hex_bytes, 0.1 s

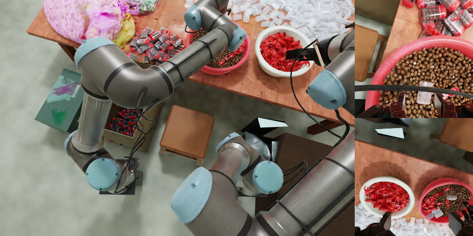R 414 573 398, 1 88 48, -100 0 1, 88. L 166 825 654, 4 100 4, -1 -4 100, 50. Camera 999, 1 95 31, 100 -1 0

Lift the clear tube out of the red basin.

8008008008008008000007BA81A84080880A8416F0
